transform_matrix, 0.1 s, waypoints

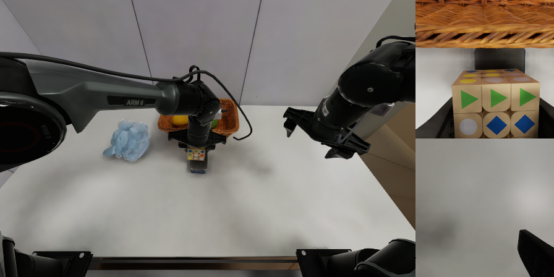R 255 -279 178, 27 -21 -94, -66 -75 -2, 91. L 318 13 68, 21 9 -97, -1 -100 -9, 55. Camera 0 -10 483, 66 -3 -75, -1 -100 2
right matrix: 0.701 -0.660 0.270 0.255 -0.625 -0.751 -0.212 -0.279 0.342 -0.020 -0.939 0.178; gripper: 0.091
left matrix: 0.978 -0.009 0.209 0.318 -0.028 -0.996 0.086 0.013 0.207 -0.090 -0.974 0.068; gripper: 0.055

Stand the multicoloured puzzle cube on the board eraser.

right matrix: 0.711 -0.654 0.258 0.251 -0.616 -0.757 -0.219 -0.283 0.339 -0.003 -0.941 0.177
left matrix: 0.978 -0.006 0.207 0.317 -0.023 -0.996 0.083 0.008 0.206 -0.086 -0.975 0.060; gripper: 0.014
